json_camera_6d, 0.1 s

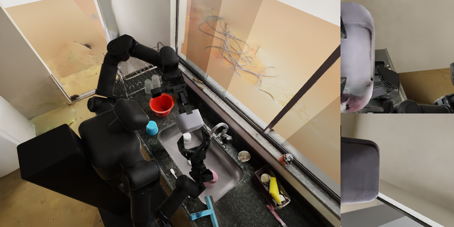R 98 70 766, -19 -92 -35, 94 -27 19, 94. L 87 49 763, 31 92 -25, -11 30 95, 54. Camera 1181, 0 -59 -81
{"right": {"position": [0.098, 0.070, 0.766], "rotation": [0.268, 0.290, -0.919, 0.945, -0.266, 0.192], "gripper": 0.094}, "left": {"position": [0.087, 0.049, 0.763], "rotation": [-0.945, 0.264, -0.191, -0.109, 0.297, 0.949], "gripper": 0.054}}

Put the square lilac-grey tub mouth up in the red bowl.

{"right": {"position": [0.098, 0.070, 0.764], "rotation": [0.270, 0.290, -0.918, 0.944, -0.268, 0.193], "gripper": 0.095}, "left": {"position": [0.087, 0.045, 0.762], "rotation": [-0.945, 0.265, -0.189, -0.109, 0.288, 0.951], "gripper": 0.086}}
